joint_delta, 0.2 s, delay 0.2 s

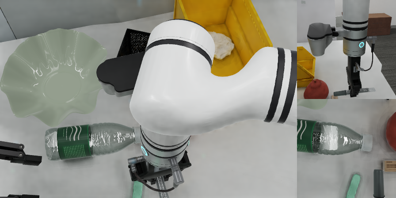R joints 74 112 -129 -60 -119 -84 242, 325 -17 84, 1 1 -100, 4 -100 -1, 13. L joints -40 -92 66 33 99 112 -69, 320 153 215, -13 -86 -49, -99 15 0, 38. Camera 165 35 666, 46 -10 -88, -22 -98 0

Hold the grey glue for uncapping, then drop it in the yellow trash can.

R461433489352506502402487 L500500500500500500500499
